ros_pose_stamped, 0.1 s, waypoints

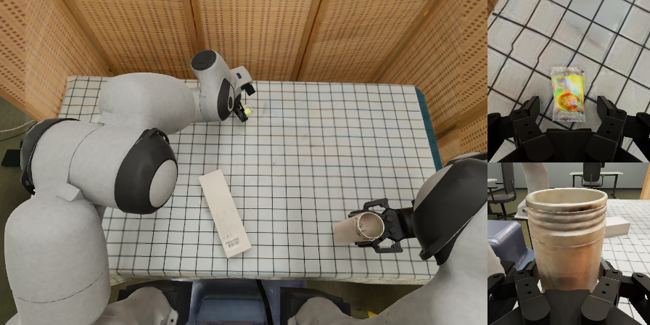R 251 -316 148, -14 94 -30, 99 15 0, 63. L 678 17 20, 16 -27 -95, -87 -49 0, 68. Camera 149 -17 863, 36 1 -93, 5 -100 1
right_pose: {position: {x: 0.2514, y: -0.3162, z: 0.1482}, orientation: {x: -0.527, y: -0.612, z: -0.385, w: 0.447}}
right_gripper: {position: 0.0629}
left_pose: {position: {x: 0.6780, y: 0.0173, z: 0.0200}, orientation: {x: 0.853, y: -0.498, z: 0.138, w: 0.078}}
left_gripper: {position: 0.0682}

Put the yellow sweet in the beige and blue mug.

right_pose: {position: {x: 0.2514, y: -0.3163, z: 0.1485}, orientation: {x: -0.527, y: -0.614, z: -0.381, w: 0.447}}
right_gripper: {position: 0.0236}
left_pose: {position: {x: 0.6781, y: 0.0172, z: 0.0201}, orientation: {x: 0.854, y: -0.497, z: 0.133, w: 0.077}}
left_gripper: {position: 0.0281}
